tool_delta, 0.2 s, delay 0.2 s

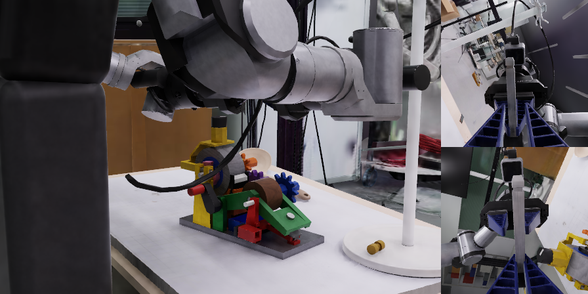R 52 126 1087, -50 11 86, 33 94 8, 10. L 67 113 1119, 68 -18 -71, -35 -93 -10, 25. Camera 385, 0 21 98, 100 0 0

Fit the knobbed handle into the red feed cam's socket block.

R496499498499500498490 L490513490503501507501
